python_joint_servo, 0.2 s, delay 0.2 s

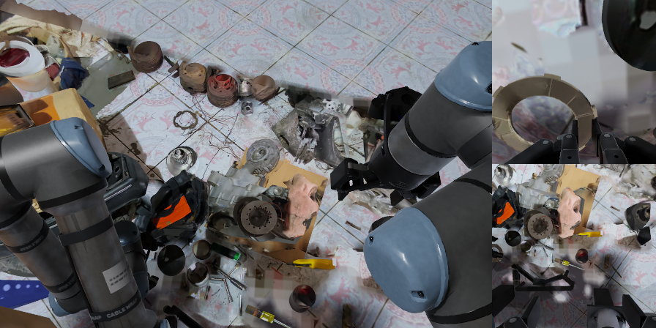R joints -57 -67 -96 -104 95 33, 330 -214 672, 0 10 -100, 0 -100 -10, 87. L joints -65 -142 -148 6 99 32, 247 313 40, -29 5 -96, -16 -99 0, 19. Camera 74 -32 1254, 46 3 -89, 7 -100 0
right.servo_j([-0.990, -1.165, -1.679, -1.812, 1.658, 0.576])
right.gripper.move(0.087)
left.servo_j([-1.143, -2.482, -2.587, 0.108, 1.735, 0.556])
left.gripper.move(0.019)

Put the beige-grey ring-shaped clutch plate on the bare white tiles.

left.servo_j([-1.264, -2.325, -2.558, -0.093, 1.689, 0.390])
left.gripper.move(0.000)
